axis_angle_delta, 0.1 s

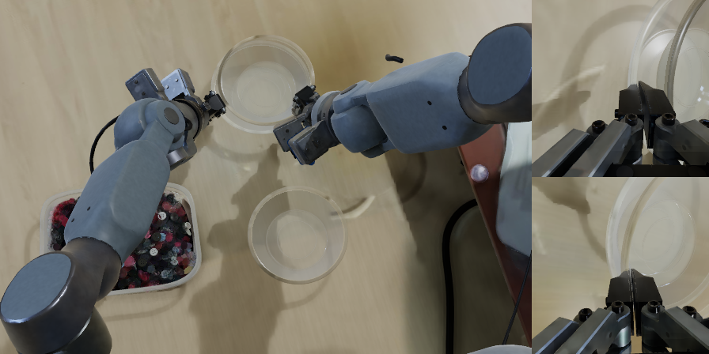R 567 -109 73, 44 18 -88, 83 29 47, 2. L 620 6 46, 33 -41 -85, 16 -87 48, 2. Camera 110 79 1428, 26 -8 -96, -29 -96 0

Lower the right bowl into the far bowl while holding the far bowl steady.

right position: 0.0 0.1 -0.2; gripper: 0.0
left rotation: -0.34 0.34 -0.88 0.1; gripper: 1.7
